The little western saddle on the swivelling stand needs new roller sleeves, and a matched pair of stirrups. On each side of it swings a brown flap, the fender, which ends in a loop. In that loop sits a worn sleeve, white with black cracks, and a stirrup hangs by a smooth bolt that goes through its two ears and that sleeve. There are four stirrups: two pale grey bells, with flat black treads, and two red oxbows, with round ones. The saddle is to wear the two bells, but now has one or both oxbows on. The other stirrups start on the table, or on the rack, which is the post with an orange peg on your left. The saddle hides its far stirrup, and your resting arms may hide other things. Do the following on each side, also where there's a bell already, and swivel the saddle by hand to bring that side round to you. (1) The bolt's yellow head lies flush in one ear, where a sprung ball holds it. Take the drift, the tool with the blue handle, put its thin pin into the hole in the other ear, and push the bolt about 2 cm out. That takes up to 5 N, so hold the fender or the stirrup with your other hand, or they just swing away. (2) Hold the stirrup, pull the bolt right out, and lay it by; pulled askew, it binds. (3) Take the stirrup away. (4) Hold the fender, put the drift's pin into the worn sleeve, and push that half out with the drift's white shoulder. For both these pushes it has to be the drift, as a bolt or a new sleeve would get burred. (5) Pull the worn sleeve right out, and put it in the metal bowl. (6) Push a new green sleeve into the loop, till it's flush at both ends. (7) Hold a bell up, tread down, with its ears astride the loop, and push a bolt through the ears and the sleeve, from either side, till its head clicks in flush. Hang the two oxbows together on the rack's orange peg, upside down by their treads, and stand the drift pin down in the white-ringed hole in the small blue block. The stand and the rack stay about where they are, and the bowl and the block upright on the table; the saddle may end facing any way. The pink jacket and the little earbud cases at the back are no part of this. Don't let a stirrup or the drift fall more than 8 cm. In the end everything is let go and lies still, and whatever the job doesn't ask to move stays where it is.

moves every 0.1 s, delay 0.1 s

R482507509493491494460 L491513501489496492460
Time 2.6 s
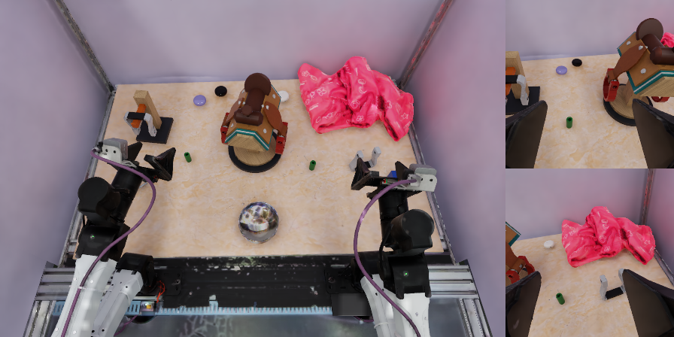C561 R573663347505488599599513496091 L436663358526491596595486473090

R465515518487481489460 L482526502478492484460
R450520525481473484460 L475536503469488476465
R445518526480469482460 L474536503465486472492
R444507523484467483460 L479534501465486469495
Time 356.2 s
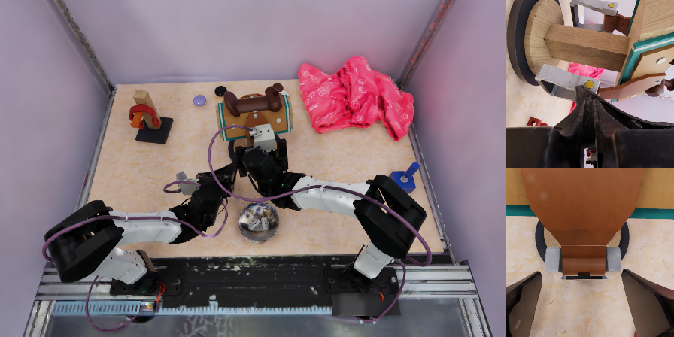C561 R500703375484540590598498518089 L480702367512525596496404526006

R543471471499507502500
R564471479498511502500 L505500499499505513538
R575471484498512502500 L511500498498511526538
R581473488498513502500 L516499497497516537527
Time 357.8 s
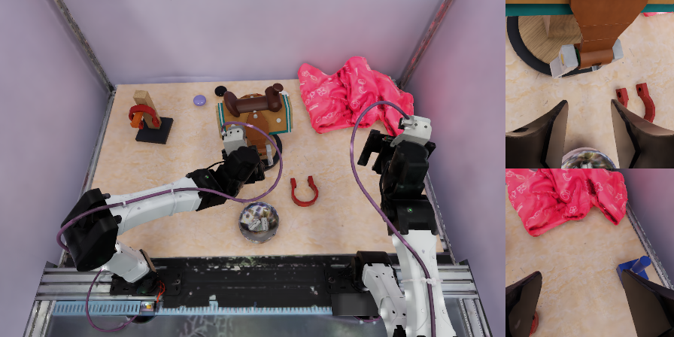C561 R589670361527531591596502471089 L498701366525554580596476486044

R502474498505489496500 L512519484497536546500
R482482502504487497500 L512518484497537544500
R483485502504490498500 L512518484497538544500
R488486500504494499500 L512517484497540542500
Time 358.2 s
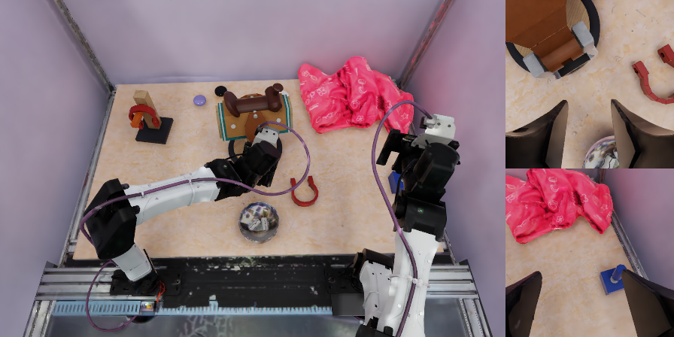C561 R592667360524528593597499475089 L503704364526565571589512456044

R490486500504495499500 L512517484497541542500
R492486499503496499500 L511517484497542540500
R496490500502498499500 L512517484497542539500
R498494499 L511517484496543538500
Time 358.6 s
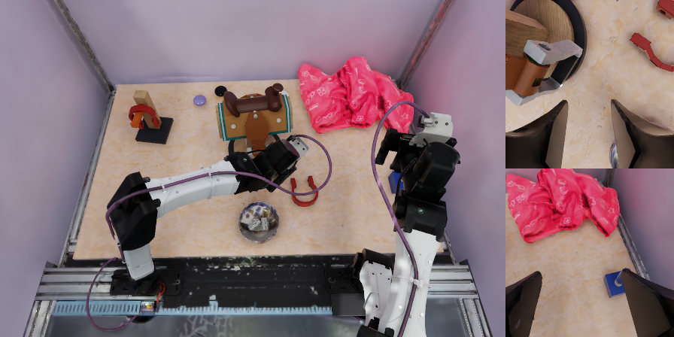C561 R590665360520527594598499479089 L507706362526574562564535431044

L512516484496544537500
R501502499 L512516484495545536500
R502501499 L511517484494545535500
R502501499 L511517483494546534500
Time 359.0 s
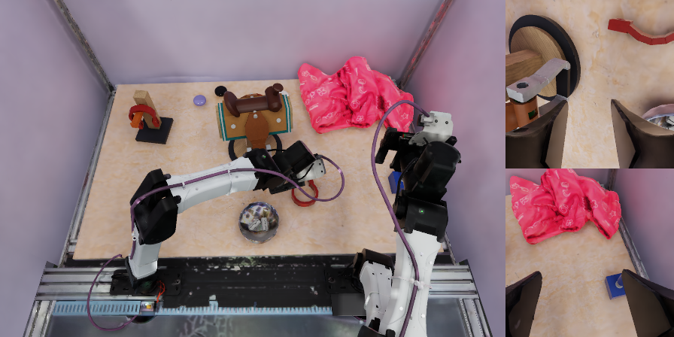C561 R589664360519526595598499480089 L513709361524583551520547414044

R502501499 L510518483493547533500
L510519482492548532500
L511519482491549531500
R502501500 L511519481490549530500
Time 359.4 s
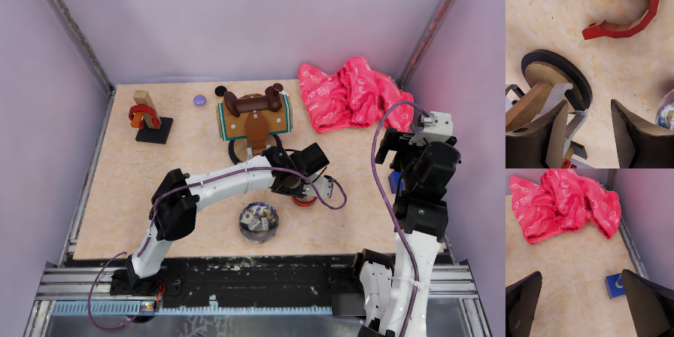C561 R589664360519526595598499480089 L518712361518591538466542416044

L510520480489550529500
L509521479488550528500
L508522478487551527500
L507523478486551526500
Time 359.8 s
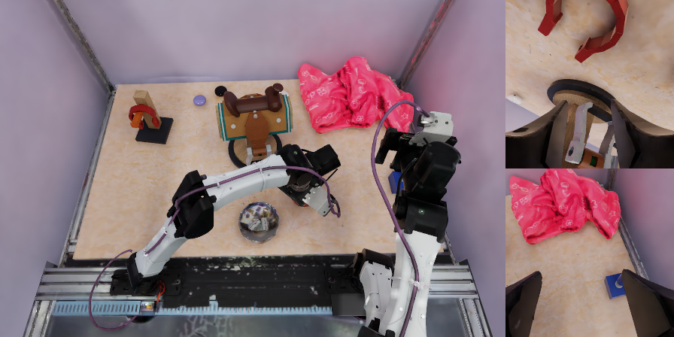C561 R589664360519526595598499480089 L523715360513595527430528434044

L506524477484551526500
L500520477486538521500
L493517477489526517500
L484513476491515514500
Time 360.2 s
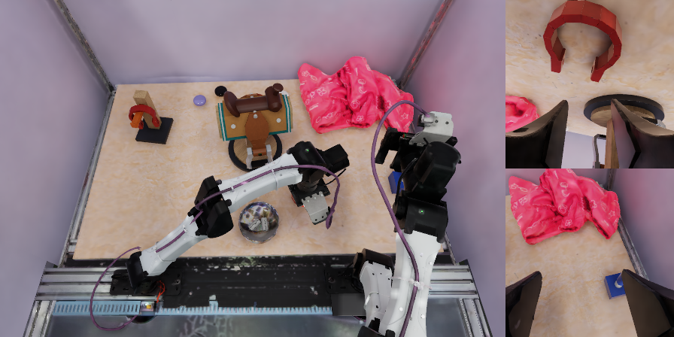C561 R589664360520526595598499480089 L529719360505599516406510468044

L487507480493509510500
L490507481494506508500
L491506482494504507500
L492506484495503506500
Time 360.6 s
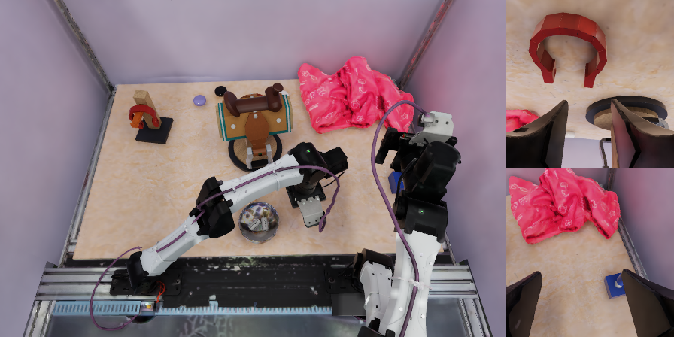C561 R589664360520526595598499480089 L528720358502599513404505473044

L494505489496502505500
L496504495498500503500
L497504500
L500503502
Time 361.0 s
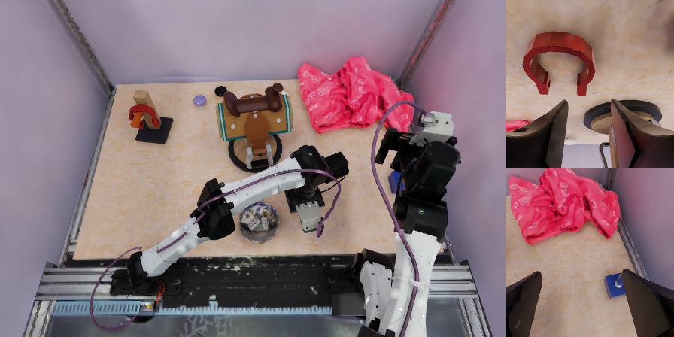C561 R589664360520526595598499480089 L526720355498600509403501476044

L502502503
L502501503
L501500503
L501498503
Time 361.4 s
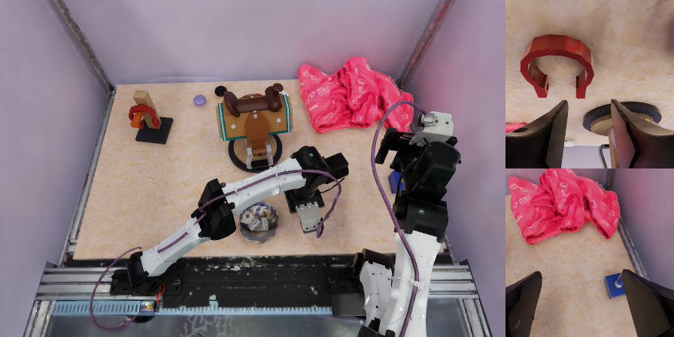C561 R589664360520526595598499480089 L526721355498600509403500476044

L501498502
L500498502
L500499502
L499499502
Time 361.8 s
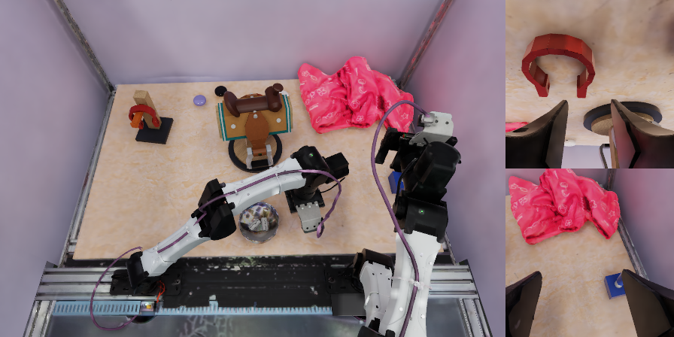C561 R589664360520526595598499480089 L527721355498600509403500476044

hold
L498510503
L497521504
L498525504
L503515507502501496500
L509501510504501492500
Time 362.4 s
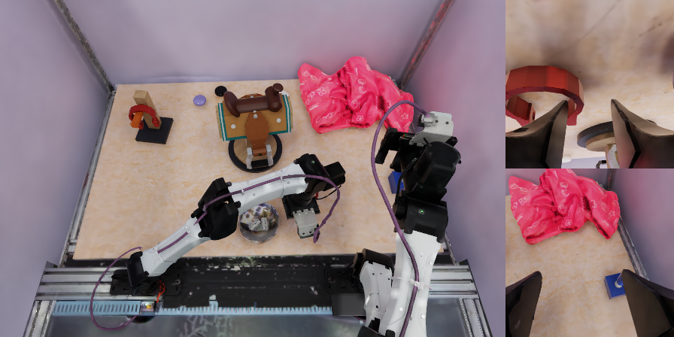C561 R589664360520526595598499480089 L523732353490599506403492476044

L509496510504500492500
L508495509504500492500
L507497508503501493500
L506497507503501495500
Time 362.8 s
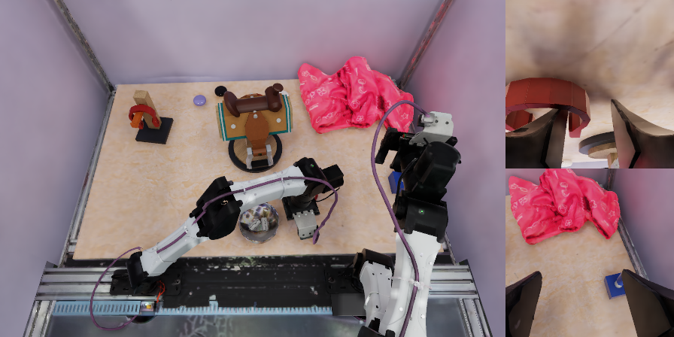C561 R589664360520526595598499480089 L524736354494600507403496475044

L506497507502501496500
L505496506502501496500
L502496505501501497500
L502496505
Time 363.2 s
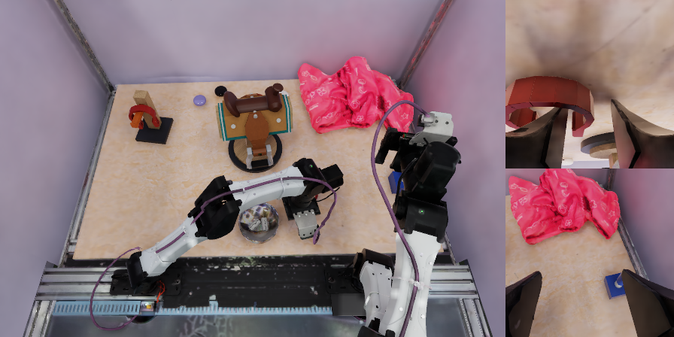C561 R589664360520526595598499480089 L526736354496600508403498475044

L501496505
L501496504
L501496504
L500496502
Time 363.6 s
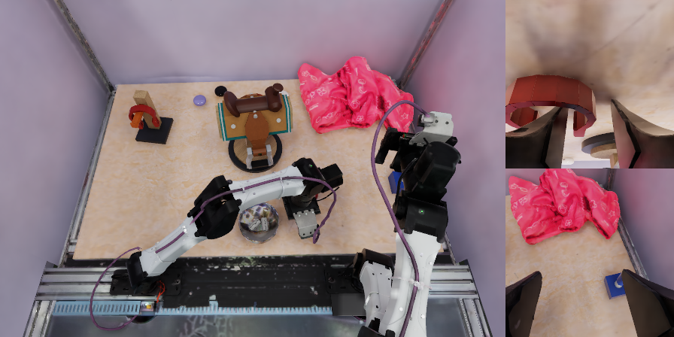C561 R589664360520526595598499480089 L526736355497600509403499476044

L500496501
L500496499
L501496499
L501496498
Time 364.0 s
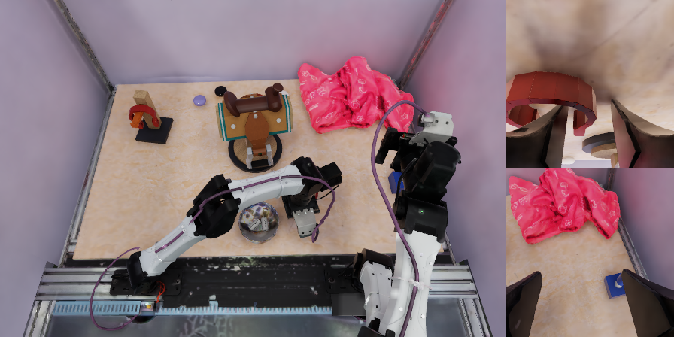C561 R589664360520526595598499480089 L526736356498600509403500476044

L501496499
L500496499
L500496499
L500496499
L500498499
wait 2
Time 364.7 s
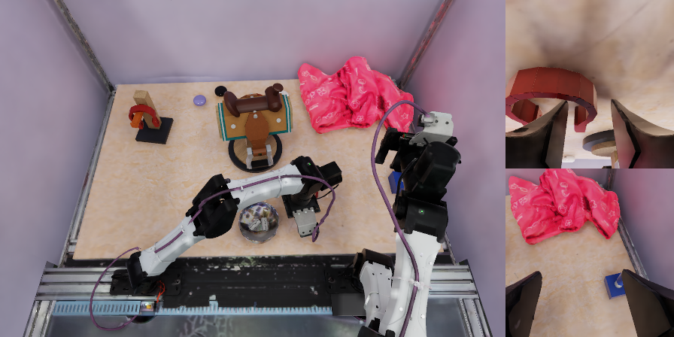C561 R589664360520526595598499480089 L526735356498600509403501476044

hold
L501501499500500500460
L501501499500500500460
L501501500500500500470
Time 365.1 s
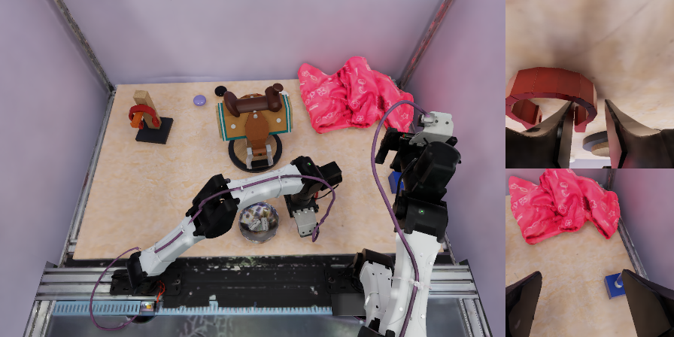C561 R589664360520526595598499480089 L526735356498600509403501476022

L500502500500499500488
L500502500501499500488
L500503500501499500488
L500500500
L498497501
L498494501
L499491501
L499476501503499497490
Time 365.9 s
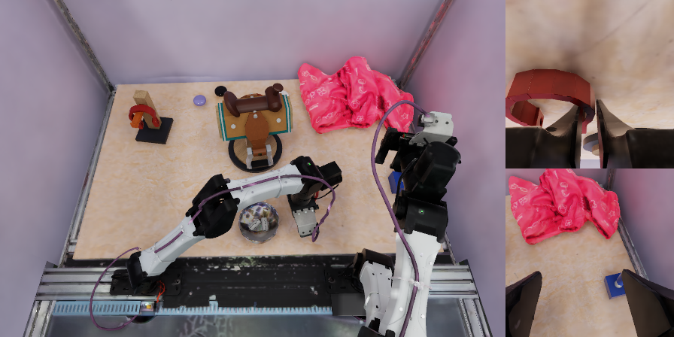C561 R589664360520526595598499480089 L526734356498600509403500476012

L499462501505499493490
L494451498506496490490
L490443496507493487490
L479445490508481482490
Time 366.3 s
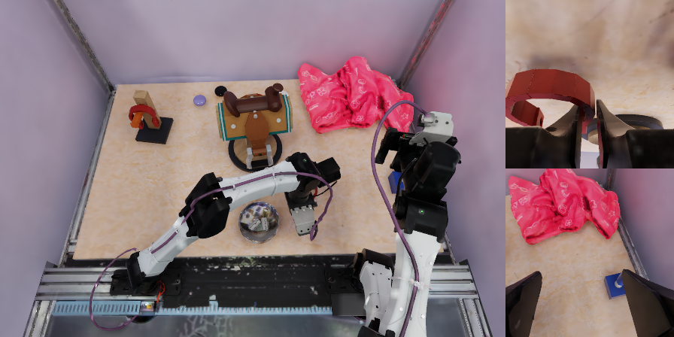C561 R589664360520526595598499480089 L523725355502599510403505475012

L469453483507470479490
L460463481505462477490
L463465484505457474490
L465469491505455472490
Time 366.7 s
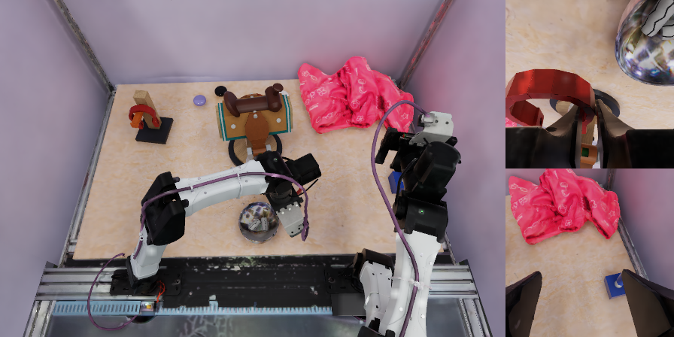C561 R589664360520526595598499480089 L510710348514598516414520453012

L463473496505453471490
L461476502505453471490
L459477507506453471490
L458478516506453470490
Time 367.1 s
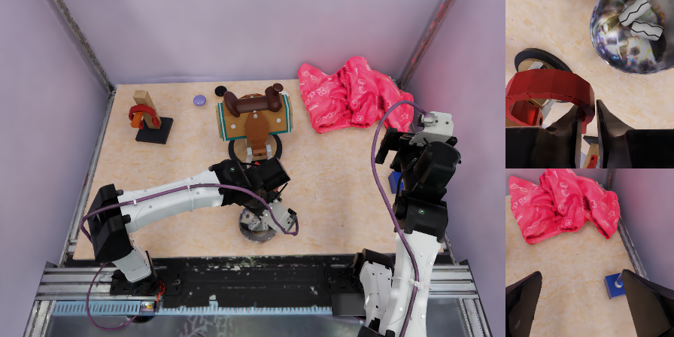C561 R589664360520526595598499480089 L495701342528592527446539425012

L455481522506452469490
L454483528507453469490
L454484531507454468490
L454486534508456468490
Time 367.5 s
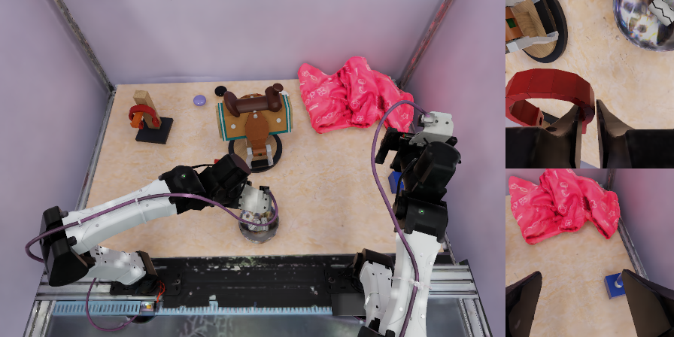C561 R589664360520526595598499480089 L475694344536580547500550414012

L454487536509457467490
L453489539510458466490
L452490541512460466490
L451491545513462465490
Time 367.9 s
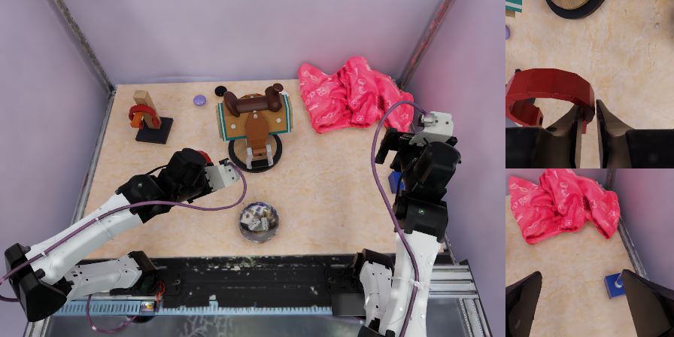C561 R589664360520526595598499480089 L459692350534568565543550425012

L452492547515464464490
L454493551517468463490
L455494554519471463490
L456494557522475464490
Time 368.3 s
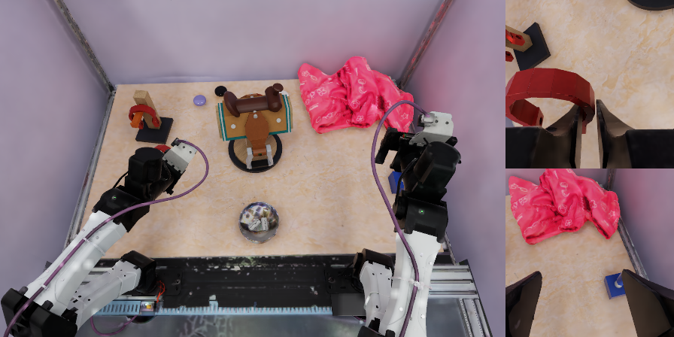C561 R589664360520526595598499480089 L438694360520553582582537456012

L457492560524477465490
L459491563527480467490
L459492566528482469490
L460494567529485472490
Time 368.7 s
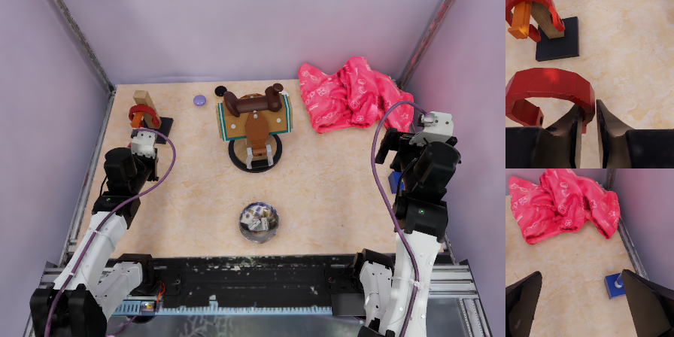C561 R589664360520526595598499480089 L419701375505536593599511491012

L459491567532485474490
L474480550529491482490
L487467533527495490490
L497462518522499495490
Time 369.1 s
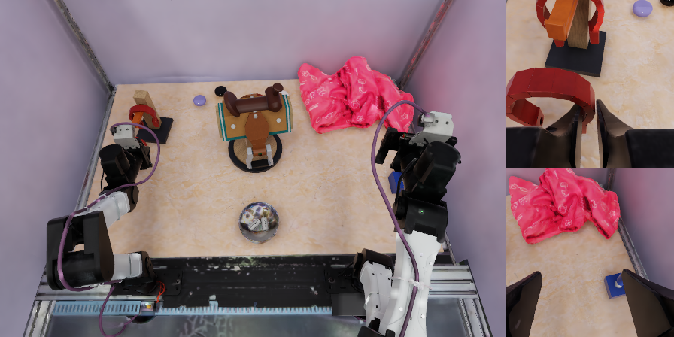C561 R589664360520526595598499480089 L409707389497524597600492505012

L500468511517500498490
L499480507512500499490
L498484505510500500490
L498487505508499500490
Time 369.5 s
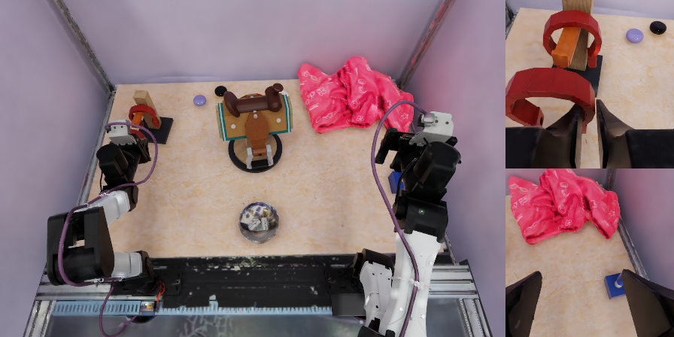C561 R589664360520526595598499480089 L409702391498515599599490504012

L498490504507499500490
L498492503505499500490
L498494503504499500490
L498496502503499500490
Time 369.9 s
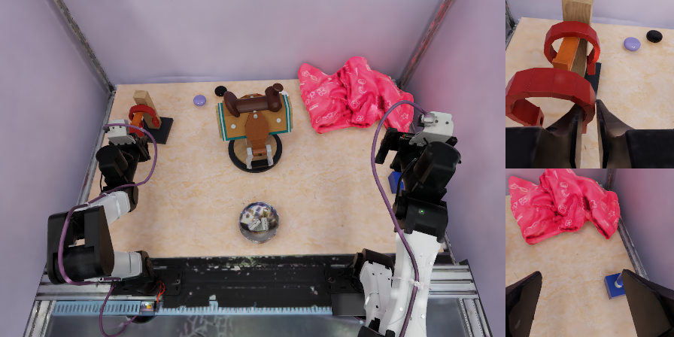C561 R589664360520526595598499480089 L409700392498512599599489504012

L498497502
L498499500
hold
hold
